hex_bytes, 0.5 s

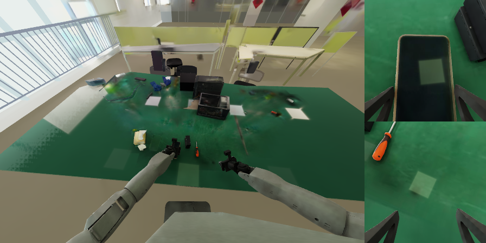R 330 828 265, -19 82 54, 94 0 33, 76. L -72 898 401, 13 83 54, 98 -1 -22, 81. Base. Camera 959, 0 78 63, 100 0 0

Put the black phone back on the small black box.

8008008008008008002587A0786879822801803712800800800
